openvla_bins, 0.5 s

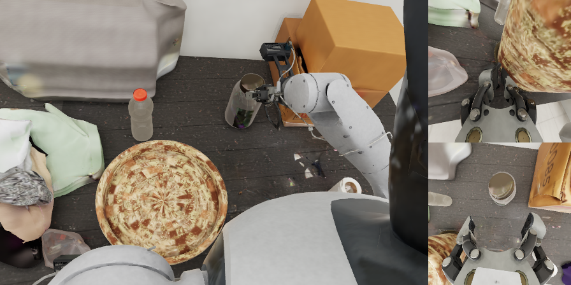R 141 -133 831, -28 -15 95, 96 -12 26, 107. L -244 261 749, 9 -67 74, 96 -14 -24, 0. Camera 855, 16 -52 -84

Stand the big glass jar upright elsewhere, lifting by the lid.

128 128 128 128 129 128 230 128 128 128 128 128 128 0
